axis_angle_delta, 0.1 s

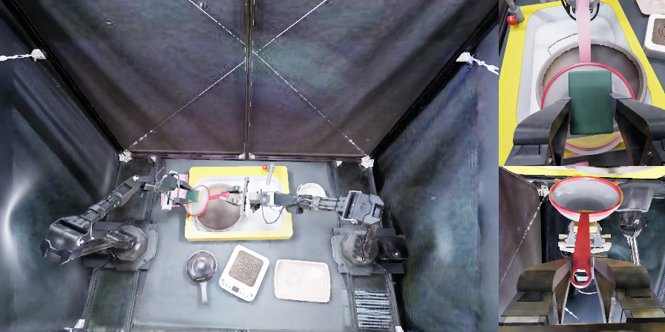R 164 91 198, 9 98 -17, -99 8 -7, 15. L 170 215 161, -1 -87 -49, -100 5 -7, 34. Camera -226 2 1241, 45 -1 -90, 2 -100 2

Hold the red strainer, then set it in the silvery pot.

right position: -0.5 0.1 0.8; rotation: 0.64 -0.57 0.51 1.1; gripper: 0.0
left position: -0.3 2.5 -2.6; rotation: -0.95 0.30 0.04 9.4; gripper: 0.0
